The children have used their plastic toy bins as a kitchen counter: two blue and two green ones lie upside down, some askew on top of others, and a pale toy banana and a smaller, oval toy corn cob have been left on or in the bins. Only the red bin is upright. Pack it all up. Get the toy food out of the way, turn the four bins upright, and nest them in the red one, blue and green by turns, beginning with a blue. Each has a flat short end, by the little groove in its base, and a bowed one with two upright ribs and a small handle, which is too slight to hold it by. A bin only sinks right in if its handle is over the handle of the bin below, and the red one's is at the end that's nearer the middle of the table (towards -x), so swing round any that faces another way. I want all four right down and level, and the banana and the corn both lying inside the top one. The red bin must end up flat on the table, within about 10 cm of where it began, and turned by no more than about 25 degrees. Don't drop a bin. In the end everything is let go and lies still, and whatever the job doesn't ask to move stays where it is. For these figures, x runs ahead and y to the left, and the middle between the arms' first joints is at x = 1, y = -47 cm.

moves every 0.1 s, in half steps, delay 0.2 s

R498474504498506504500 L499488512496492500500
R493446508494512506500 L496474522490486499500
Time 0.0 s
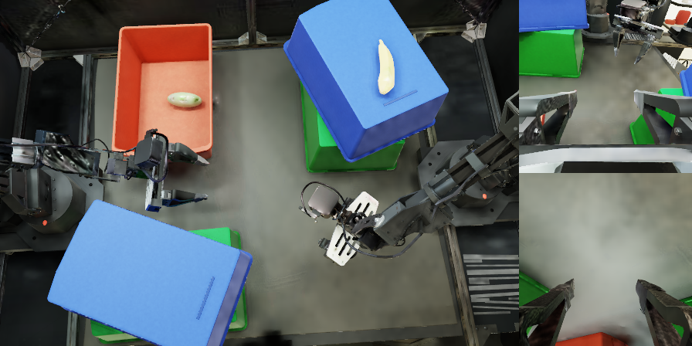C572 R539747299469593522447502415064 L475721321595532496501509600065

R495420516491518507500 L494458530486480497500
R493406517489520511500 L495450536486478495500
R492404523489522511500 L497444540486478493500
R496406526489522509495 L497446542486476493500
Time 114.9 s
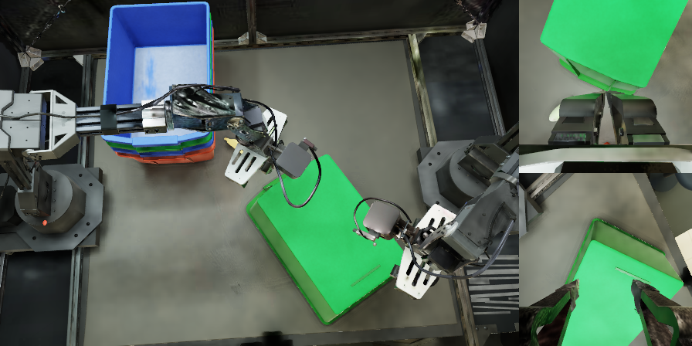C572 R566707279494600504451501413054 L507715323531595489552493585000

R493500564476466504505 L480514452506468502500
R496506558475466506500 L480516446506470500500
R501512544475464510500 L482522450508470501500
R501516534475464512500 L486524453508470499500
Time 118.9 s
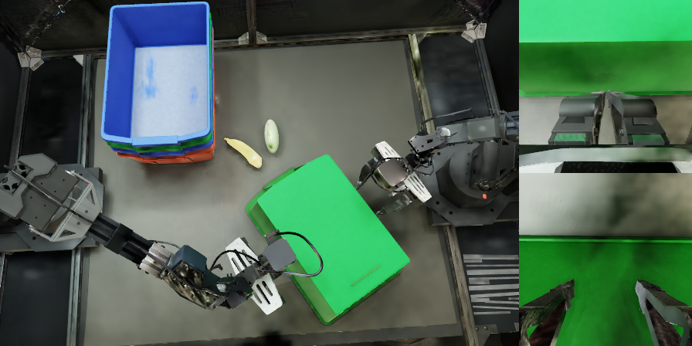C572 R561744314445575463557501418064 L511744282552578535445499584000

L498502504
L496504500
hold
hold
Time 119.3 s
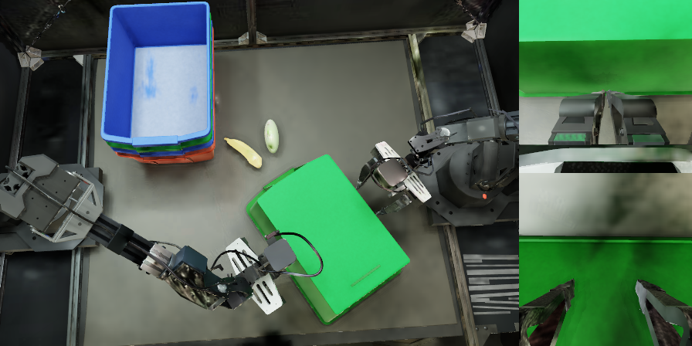C572 R561744314445575463557501418064 L512744282552578535445499583000

hold
hold
hold
hold
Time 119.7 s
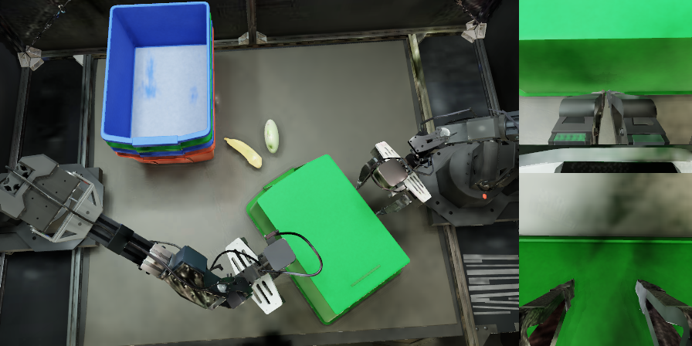C572 R561744314445575463557501418064 L511745283551578535445498583000

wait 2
R493500491 L508498505
R485500485500502500500 L516500507
R483498485 L517498511
R485494491 L517496511
R486492497 L517492509
R488492497 L517492507
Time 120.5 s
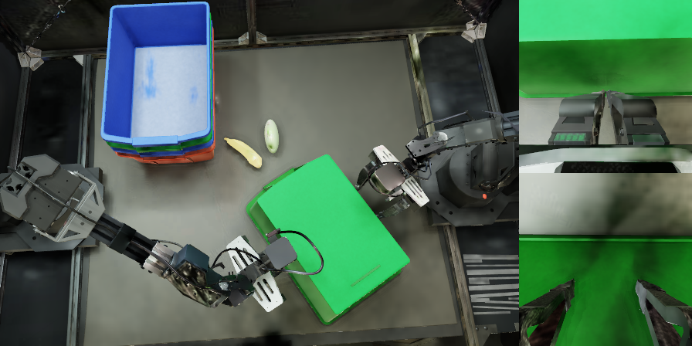C572 R560745312446576463557501418064 L512746284551578536445497583000

R488492497 L519490513498498498500
R486490495 L519488517
R486488495498500504500 L524486530500494496500
R484484493 L527482540500494494500
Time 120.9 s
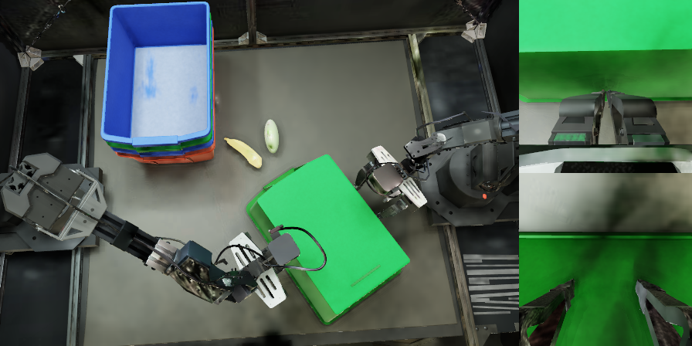C572 R558744312446576464556500417064 L513745286550578536444497583000

R483482493498498506500 L532480553503492492500
R483480491498498506500 L537478571503488490500
R481468491495500510500 L537466571503490490500
R479454492495502514500 L539450573505492490500
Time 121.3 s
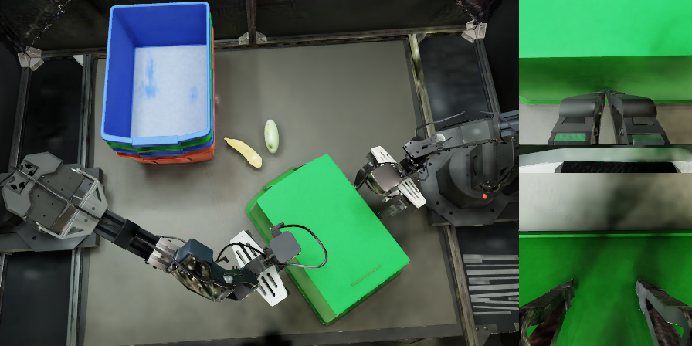C572 R558744312445575463555500417064 L513745287550579536444497583000

R481438493493506517500 L534436575505500490500
R480426496493514519500 L532420579503504488500
R480420502493520519500 L528404584499508486500
R479414506494524522500 L524394586499512484500
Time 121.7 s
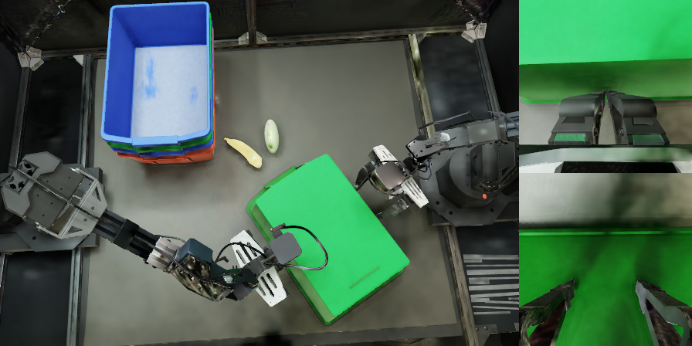C572 R558739311441572463553500415064 L513744287551579535448495585000

R475408516494522524500 L521386592499510484500
R472402526494518526500 L519380592497508482500
R467394540492516525500 L514378601499504482500
R466390552490516523500 L510376609499502484500
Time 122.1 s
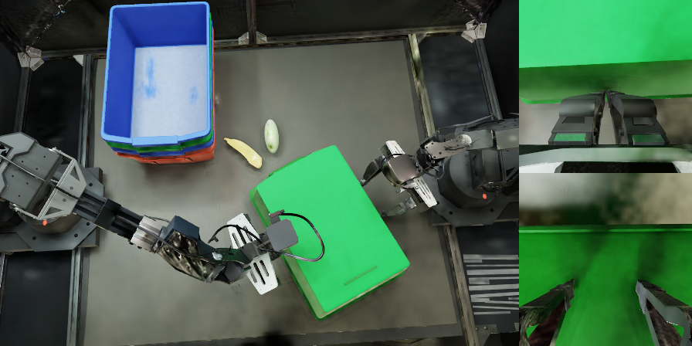C572 R558731311434567466545500411065 L511735291554579529457496590000

R461388559488516523500 L505374615499502482500
R459386563486516523500 L503370619499504482500
R457388567486516525500 L501372620502504480500
R455388569488514525500 L499374620502502478500
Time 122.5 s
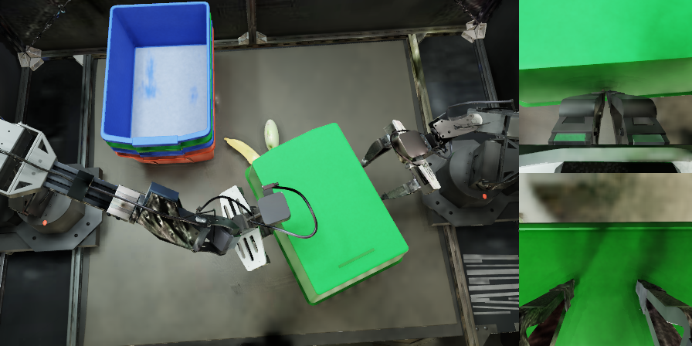C572 R555716319426559467541501409065 L507720301557579523465498594000

R453394571488514523500 L497374622504502476500
R451396570488514521500 L495378620504502476500
R449396570488514523500 L495380618504502474500
R446396572488512523500 L493380616504504472500
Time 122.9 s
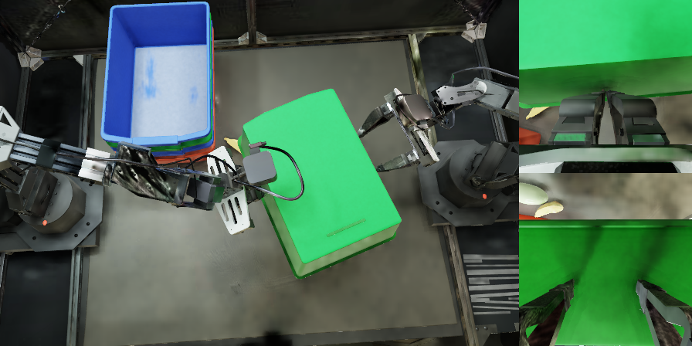C572 R550703330420552470536501407065 L501707315559578519471499596000

R445396570486512523500 L496382612506504468500
R443396566488510525500 L496384606507506466500
R441396560488510525500 L495388598507508464500
R440398556488508525500 L497390592505508464500
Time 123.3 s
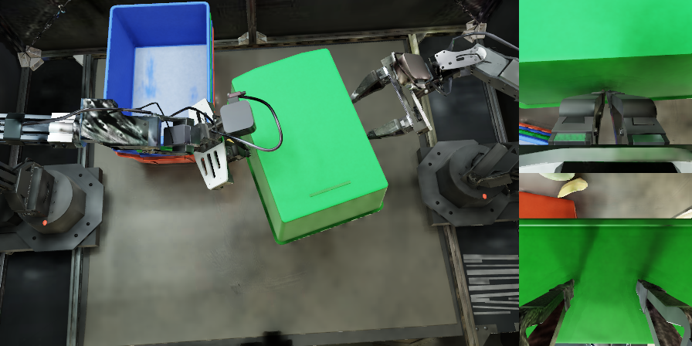C572 R544691343414545474530502404065 L494694331564575517475499597000

R440400548488508525500 L498394584505510460500
R439402543488508525500 L500396576503512458500
R441410536490506523500 L501398566503512456500
R442416530490504523500 L504402556499512456500
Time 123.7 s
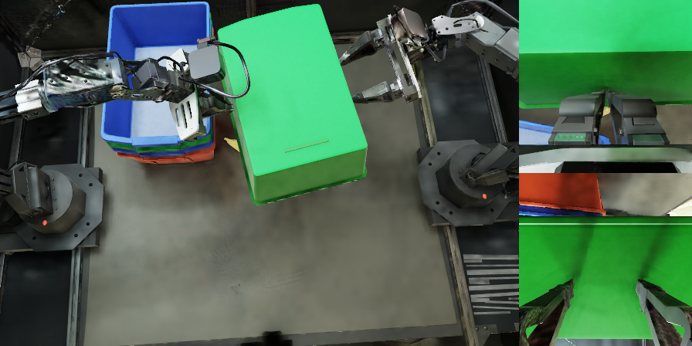C572 R537678355408535481521502402065 L487682348573567515481499598000

R442422522490502523500 L505408544497512454500
R441428514490502521500 L505410535496514452500
R441434506492498521500 L505416518494514449500
R440438497493496519500 L505424508492514449500
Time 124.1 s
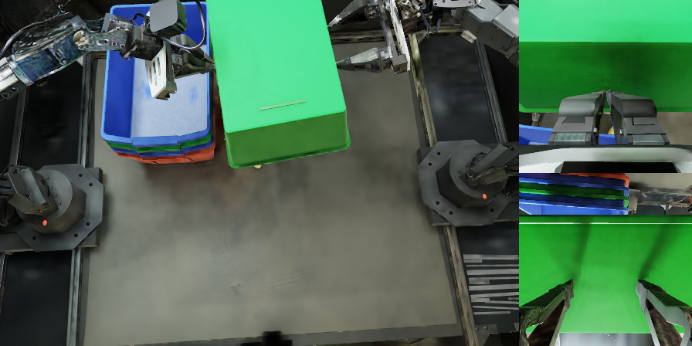C572 R531668364404525487514502401065 L481672360583554514485498599000

R440440491494494522500 L506432498490514449500
R441442486494492522500 L507432490490516447500
R443448480494490522500 L507436483492514445500
R446452472495488520500 L508440477492514445500
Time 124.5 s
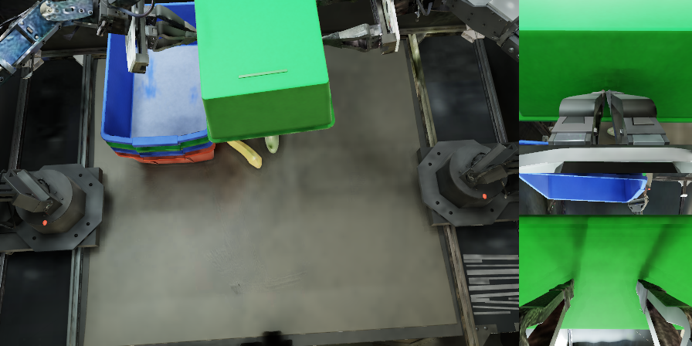C572 R525657370401513491509501400065 L474661369595530512488498599000

R450462468495488516500 L510448473492512449500
R455470464495488514500 L512456469491512455500
R463482463477488506500 L518468469472512468500
R467492461458488499500 L524480470451512478500
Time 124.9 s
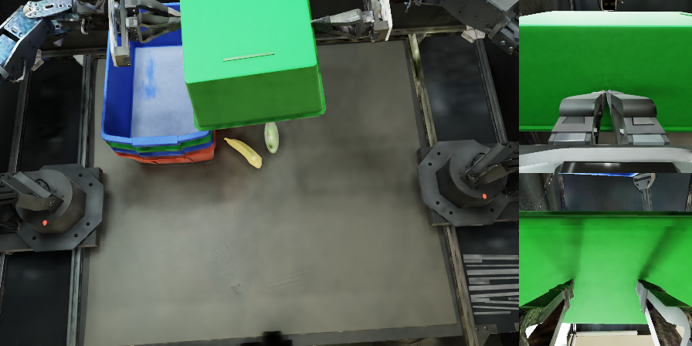C572 R520650371400503491510501400065 L470654370599505512488499599000

R471498462430488493500 L528488472425512484500
R473500462413486489500 L528490474407512485500
R473502460395484486500 L530492472389514486500
R473504460385484485500 L530496478379514485500
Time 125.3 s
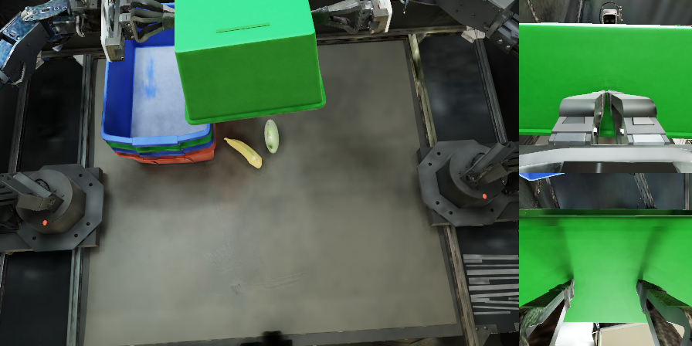C572 R520648372400500491508463408065 L470653369599499512489538592000

R473504456379484485500 L529496482373512486500
R473502454375482485500 L527498484371512486500
R474504452375482485500 L529502488369510488500
R474504448375482485500 L529504488369510488500
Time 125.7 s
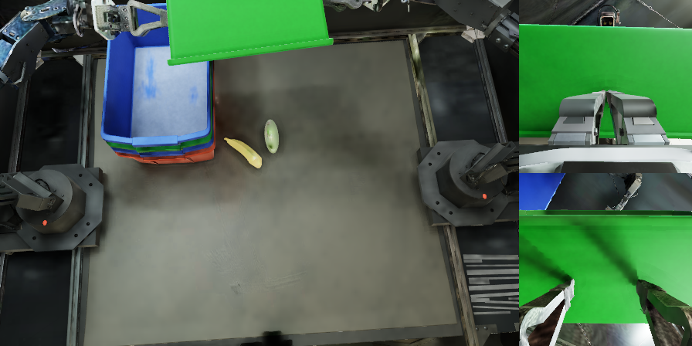C572 R520648373400500491504408461065 L470652367599499511497593537000

R476502446375482487500 L529508488371512488500
R474502444375480487500 L529512490368510490500
R474496442375480487500 L529512490368512490500
R474492440377480489500 L529514488370512490500
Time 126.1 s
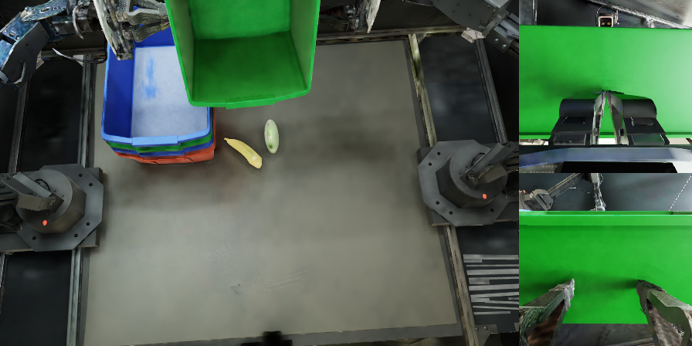C572 R519649375400500491497409542065 L470651367599499511506590457000

R477490438384482489500 L529516486378512491500
R477488438390482490500 L531516484384512491500
R477490438406482493500 L532514478400514492500
R476492440418482494500 L532510476412514493500
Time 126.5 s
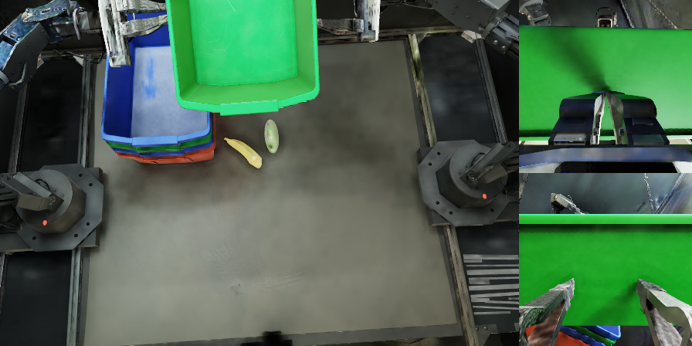C572 R519649376400499491492457590065 L470652368599500512511542410000

R453506438454484493500 L504516476446514496500
R429524436485488491500 L478526474476514500500
R431522437498486494500 L477520480490512501500
R428520444500488494500 L471518488494510502500
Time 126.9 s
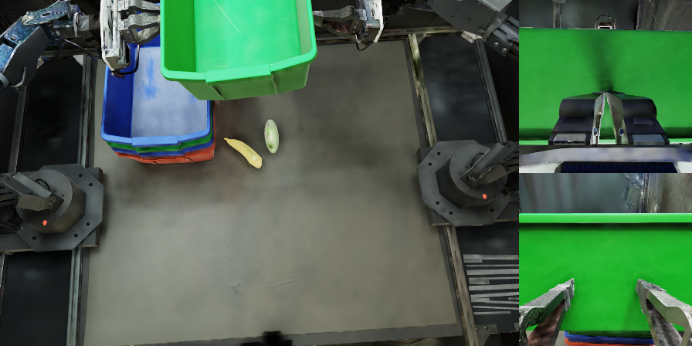C572 R516651375400499492492500600065 L467655367599503510510499400000

R422516450502488496500 L461520491496512502500
R428510448502488498500 L464518493496510500500
R425508452504490498500 L462518495496510500500
R419506454504490498500 L456522499496510502500
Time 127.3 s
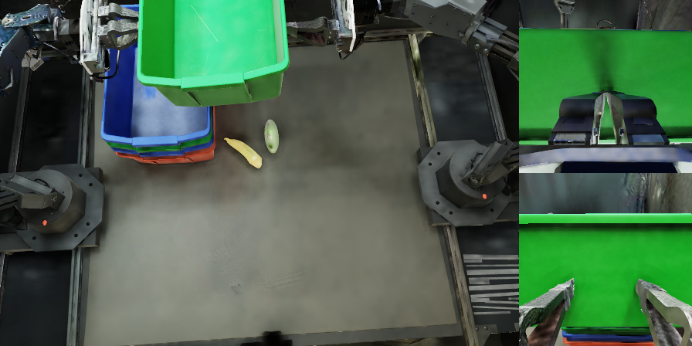C572 R507657375400504493493502600065 L457659367599507509509499400000

R429500453504490500500 L462518499496510500500
R427500452504490502500 L460522499496510500500
R419500452504490502500 L454524503498512500500
R427496454504490502500 L464522503498510500500
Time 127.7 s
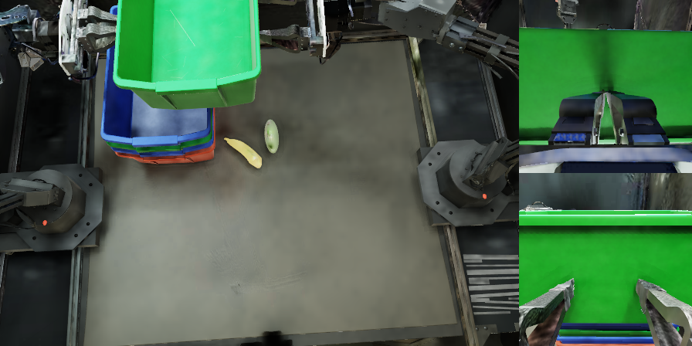C572 R497663375400508494494501600065 L447664369599510508508499400000

R427498454504490502500 L464524503498510500500
R421494452504490502500 L458528505498512502500
R429492453502490504500 L466524503496512500500
R434490451504490504500 L472522504498512500500
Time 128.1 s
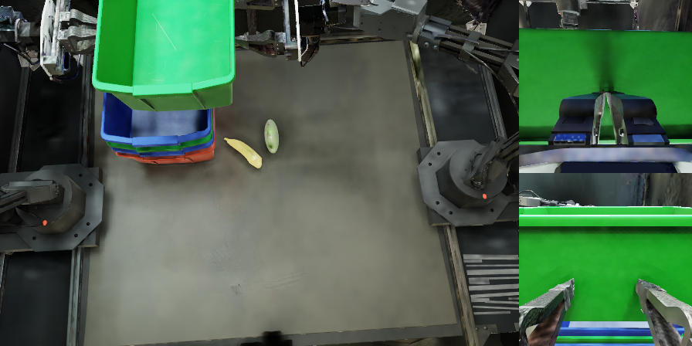C572 R486669377401511495495501600065 L436670371599515507507499400000

R440486449504490504500 L480520504500510500500
R442484447504490504500 L482520503500510500500
R450480446504490504500 L490514499500512498500
R458476445504488506500 L500510498500512498500
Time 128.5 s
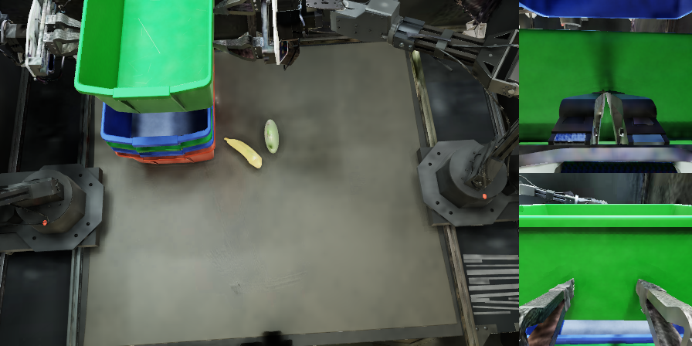C572 R479674379401514496496501600065 L429675373598519507507498400000

R466476443504488506500 L508508497500512496500
R470472442504488506500 L512506497500510496500
R472466440505488508500 L514504495500510494500
R472466440505488508500 L517502493500510494500
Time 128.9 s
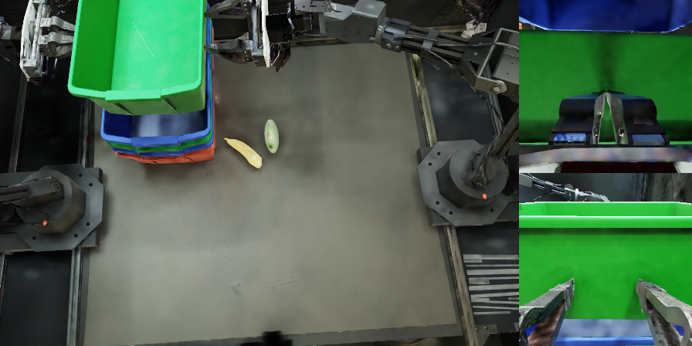C572 R475678380401516496497501600065 L425679374597522506506498400000

R473466438504488506500 L517502493500510494500
R473462436503488508500 L517504493500512494500
R473464436503488508500 L517504493498512494500
R475460438503488508500 L519500491498510494500
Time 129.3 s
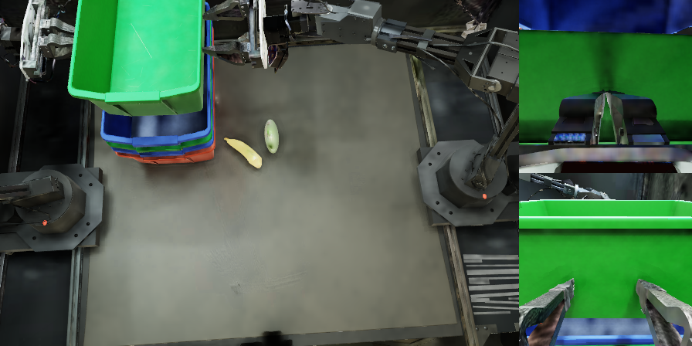C572 R474681380402517497497501600065 L424681374597523506506499400000

R477458436503488508500 L521494492501510492500
R479454436503488508500 L523492492501510492500
R479454436503488508500 L525492490501510492500
R479452436503488508500 L523490492499510492500
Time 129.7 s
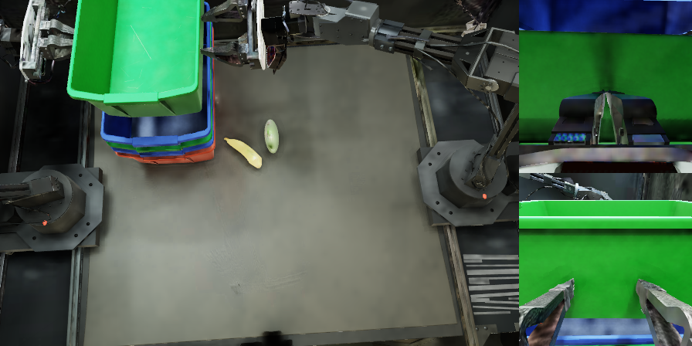C572 R474681380402517497497501600065 L424683374597524506506499400000

R479456436503488508500 L523488492501510492500
R479452436503488510500 L523490492501510490500
R481452436503488510500 L525490492501510490500
R479454436503488508500 L525490492499510490500
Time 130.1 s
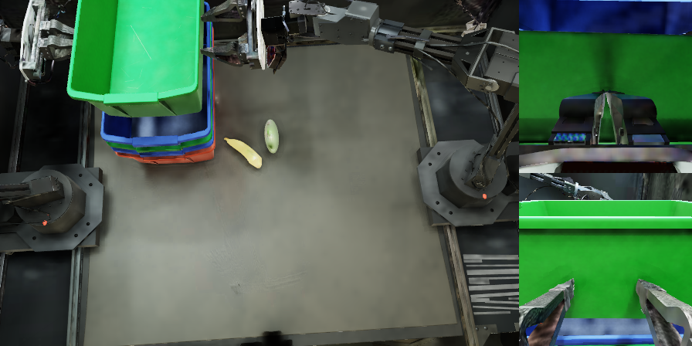C572 R474681380402518497497501600065 L423683374597524506506499400000

R481456436503488508500 L525490492499510492500
R481454438503488508500 L525490492499510490500
R479456436503488510500 L521488488499510490500
R479460436503488510500 L517488485499510492500
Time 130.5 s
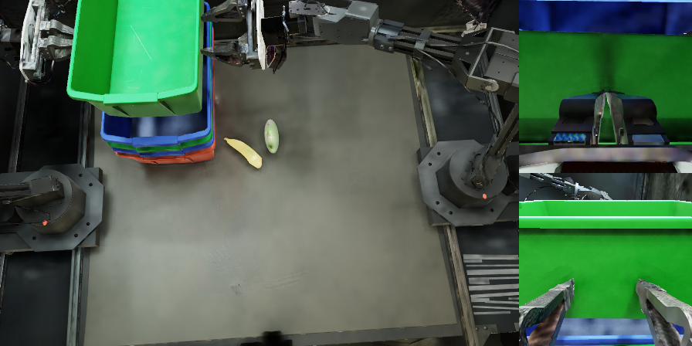C572 R473681380402518497497501600065 L423683374597524506506499400000

R479476436501488510500 L515502483499510492500
R479494436501488508500 L515518483499510492500
R481510436501488508500 L517532485499510492500
R482518441500488506500 L521540488497510490500
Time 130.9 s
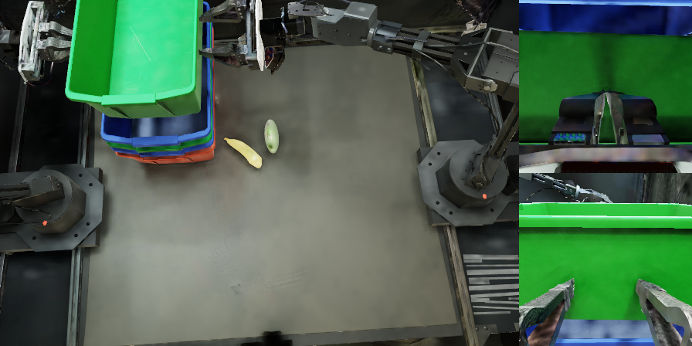C572 R473682380401516496496500600065 L423684374597524506506498400000

R484518441500488506500 L521544490497508492500
R486516445499490508500 L523544492497508492500
R484516443499490508500 L523546492497508492500
R484516443499490508500 L523546492497508492500
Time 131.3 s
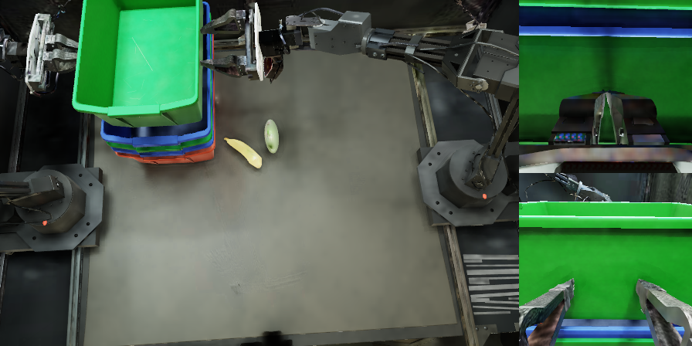C572 R472692379401516496495500600065 L422693372597524505505498400000

R486504449499490508500 L521534492496508494500
R488490453499490508500 L519520493498506494500
R489478457502492506500 L516508495498504494500
R493474461502492506500 L514502497498504494500
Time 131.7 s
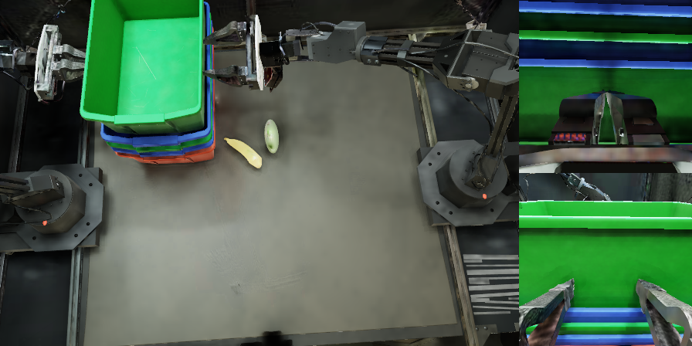C572 R472699379401516496496501600065 L422700372597524505505497400000

R493470465502492506500 L512500499498504494500
R493470465504494506500 L510498501498504494500
R494470471504494504500 L510498501498504494500
R494472471502494504500 L510496501498502494500
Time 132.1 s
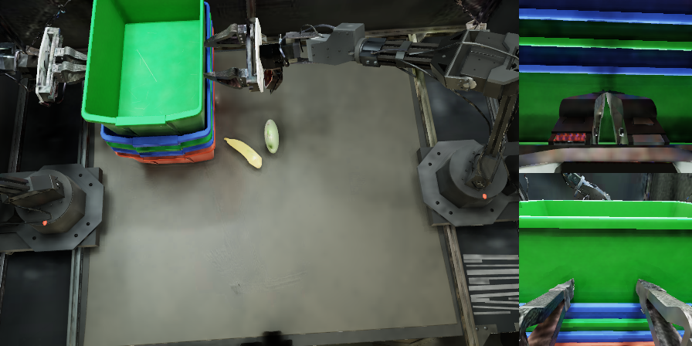C572 R472700379401516495496501600065 L422701372597524505505497400000

R496474474502494504500 L510496503
R496474478504496504500 L510498505500502496500
R497478482 L510498507502502498500
R499482486502498502500 L510496507
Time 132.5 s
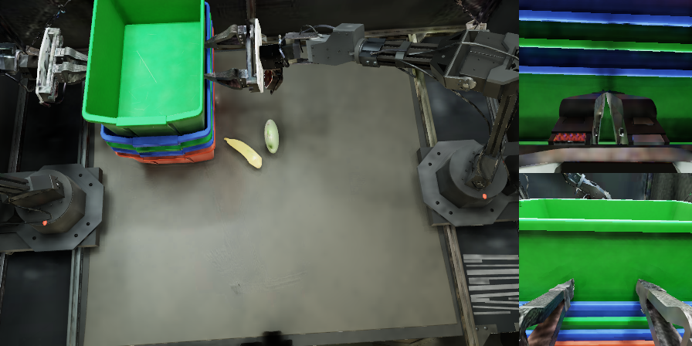C572 R472701379402517495496501600065 L422702372597525504505497400000

R503480484 L508494507
R505482484 L506494506504502496500
R507478484504496504500 L504494506
R509476485504496504500 L501492508504502498500
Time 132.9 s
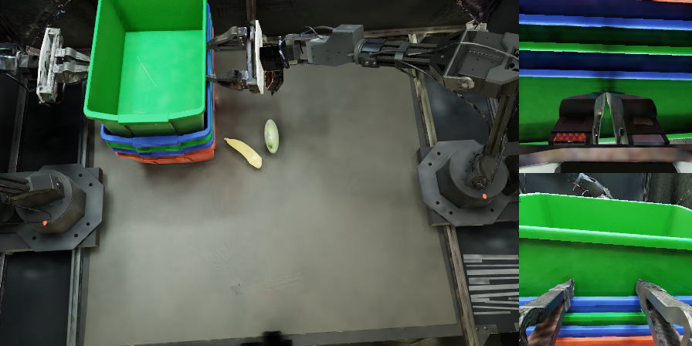C572 R473703379402519496496502600065 L422702372596526505506497400000

R513474489 L495492508
R517472491 L491492509
R521470494 L487486509
R521466494 L487482511
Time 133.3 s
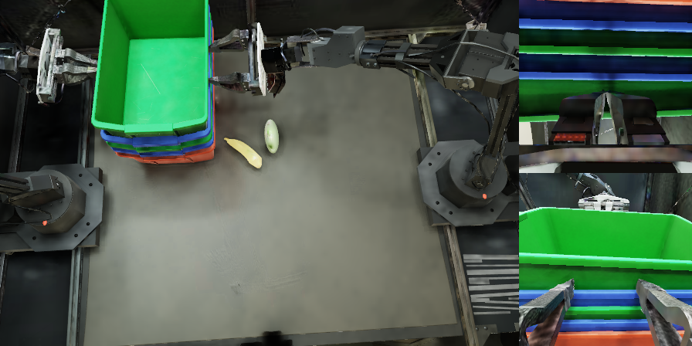C572 R474704378402519495495502600065 L422703372596528503504498400000

R522440496 L483460513504498496500
R526420500 L481438513504498494500
R522422502506500504500 L487444513504498494500
R516440503506502504500 L493468512504498494500
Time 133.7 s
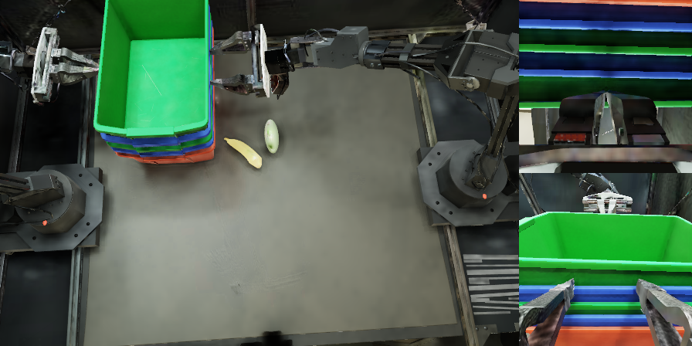C572 R476703376402520493494502600065 L420701371596528502503498400000

R510452503506502506500 L495486512
R508456501506500506500 L495488512
R508458499504500506500 L495488514
R508458503506500506500 L495490514
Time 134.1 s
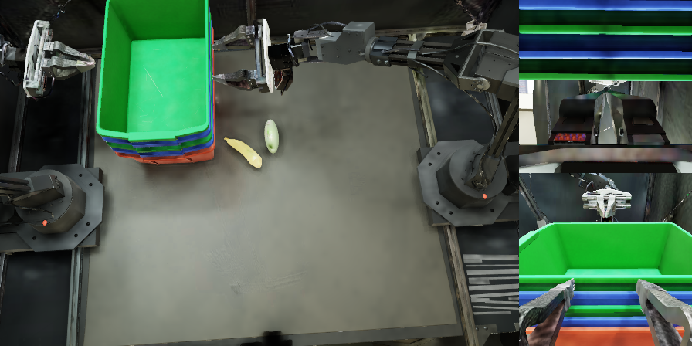C572 R477700377402521494494502600065 L419696371596527503503499400000

R506464500504500506500 L497494510
R502480502 L497498508
R500486502
R500492502
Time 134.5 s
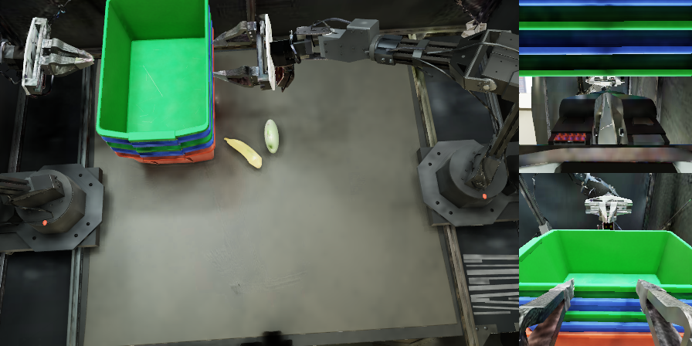C572 R478695377402519494494500600065 L419695373597526504504500400000

R500494502
hold
hold
hold
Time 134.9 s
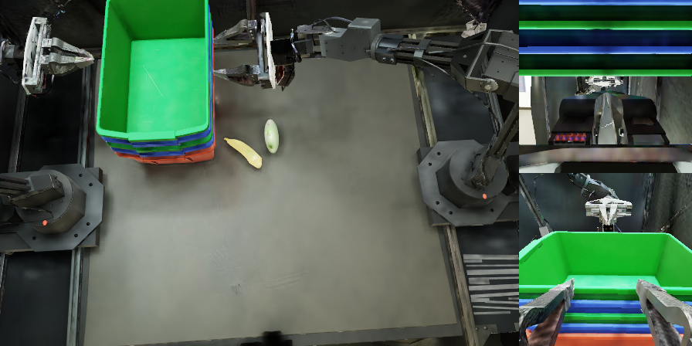C572 R478695377402518494494500600065 L419695373597525504504500400000

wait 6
R522496500 L500494498504502506514
R544496499 L500490494507506513506
R570496503 L505484488510508521500
R582500504 L509482485512510525500
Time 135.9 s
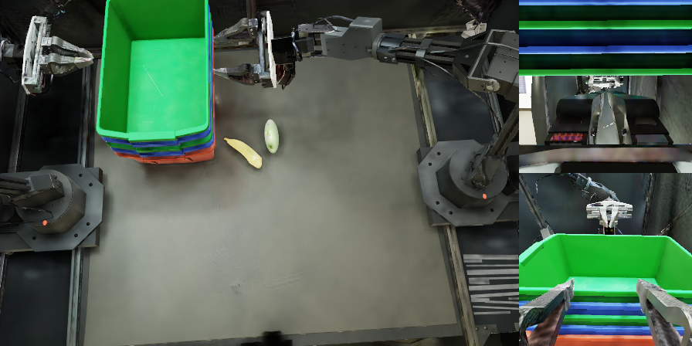C572 R479693377402517494494500600065 L418695373596527504504501400005

R574504502 L511484485510510521505
R576506502 L513486483510512523507
R578510500 L515486481510514527506
R578510500 L518484479512514527500
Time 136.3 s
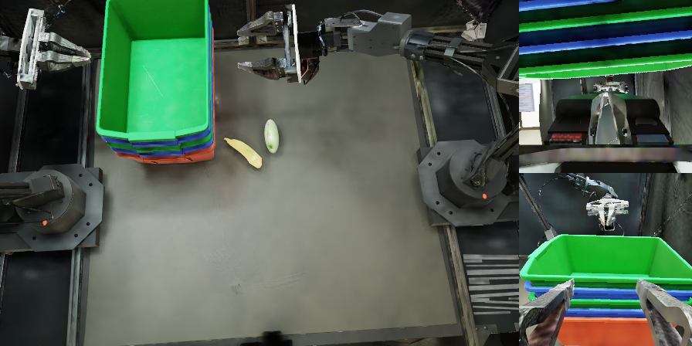C572 R493689378401516494494499600065 L419692371592540501498508400007

R580512500 L520486477510514527505
R582514500 L522490476510514527505
R578514502 L524492476510516527500
R580514500496500496500 L524494476510516527500
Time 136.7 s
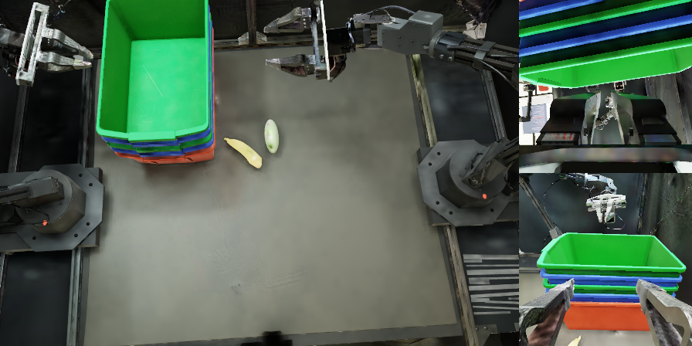C572 R506687378401516494494499600065 L421690368585552497489513401012

R580514498496500496500 L526494474510516527500
R576514500496500496500 L526496474510516525500
R578514502494500496500 L528496474512518525508
R580516500494500496500 L528496474514518525508
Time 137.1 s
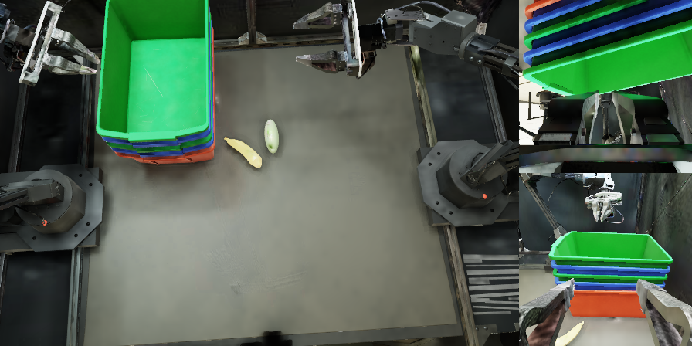C572 R520684378401515495494498600065 L424689364576565493478515404013

R576518502494500494500 L528496476512518523500
R576516502494500496500 L530496476514518523505
R578516502492500495500 L532496478516520523505
R572516503492500495500 L532496480516518521500
